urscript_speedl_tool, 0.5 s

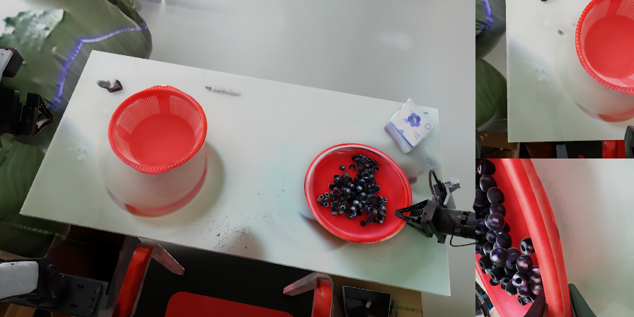R 416 834 250, -65 68 35, 59 74 -34, 13. L -374 553 347, 10 89 44, 98 -2 -17, 98. Camera 857, 2 90 43, 100 -2 0

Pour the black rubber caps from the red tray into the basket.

speedl(in_tool([-0.004, -0.184, 0.022, 0.22, 0.04, 0.05]), a=5) # right
rq_move(255) # right
speedl(in_tool([0.000, 0.000, 0.000, 0.00, 0.00, 0.00]), a=5) # left
rq_move(0) # left
